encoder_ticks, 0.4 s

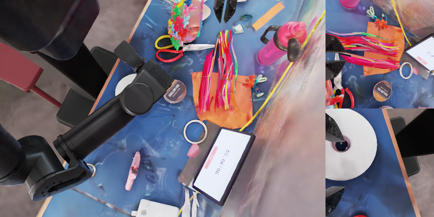R joints -15 -23 67 -101 56 -9 86, 126 14 48, -27 8 -96, 31 95 0, 82. L joints 33 42 18 -126 -5 30 -66, 294 291 185, 24 -51 -82, -90 -43 0, 14. Camera 296 -177 875, -8 16 -98, 91 42 0
1882,1784,2805,902,2690,1942,3026,82,2421,2520,2250,615,1988,2384,1298,14

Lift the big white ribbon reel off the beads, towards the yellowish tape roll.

1880,1793,2811,927,2696,1937,3009,82,2421,2520,2250,615,1988,2384,1298,15
